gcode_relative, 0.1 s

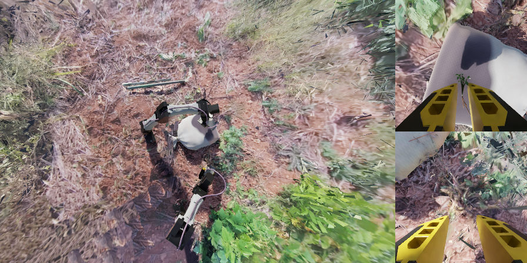R 303 -142 68, 46 37 -81, 63 -78 1, 46. L 441 172 128, 2 -34 -94, -93 -34 10, 17. Camera 259 -66 1229, 9 19 -98, 91 -43 0

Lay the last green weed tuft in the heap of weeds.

T1 G91 G1 X-6.3 Y3.2 Z21.3 A0.0 B0.0 C0.0 S79.3
T2 G91 G1 X-11.5 Y25.6 Z1.5 A0.3 B0.2 C3.9 S0.0
